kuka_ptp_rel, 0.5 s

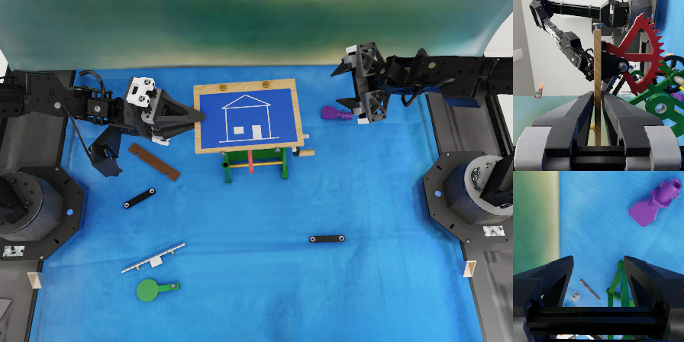R joints -36 -11 49 -20 18 143, 233 -196 115, 43 39 -81, -83 -19 -53, 49. L joints 40 -7 56 59 -66 55, 96 95 232, -21 -98 0, 1 0 -100, 6. Camera -207 3 771, 36 -1 -93, -3 -100 0

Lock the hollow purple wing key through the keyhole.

R: PTP_REL {A1 1.45, A2 10.19, A3 -13.22, A4 4.61, A5 20.66, A6 6.59}
R: GRIP(50.5)
L: PTP_REL {A1 0.11, A2 -0.01, A3 -0.04, A4 0.09, A5 -0.02, A6 -0.06}
L: GRIP(0.0)
